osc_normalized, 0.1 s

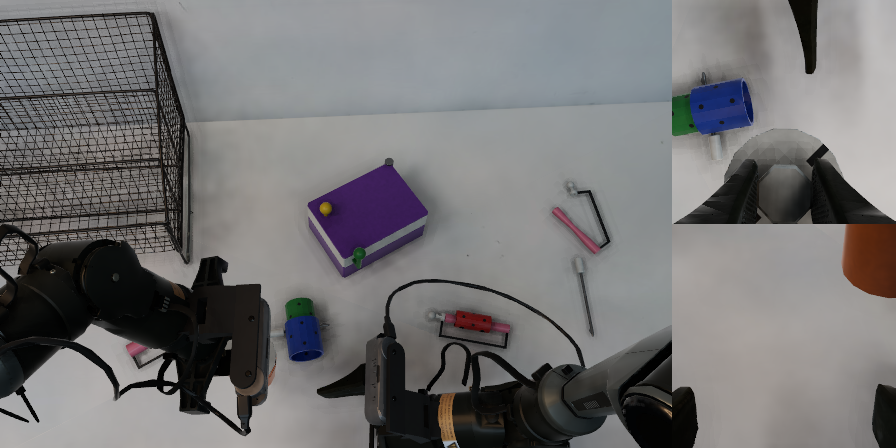R 162 -7 59, 9 87 -48, 99 -11 0, 76. L 223 72 155, 2 -43 -90, -99 10 -6, 21. Camera 10 -6 783, 49 -3 -87, -6 -100 0

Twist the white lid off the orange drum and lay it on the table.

[0.000, 0.000, 0.000, 0.000, 0.000, 0.000, -0.51, -0.063, -0.024, -0.063, -0.014, 0.026, -0.101, 1.00]
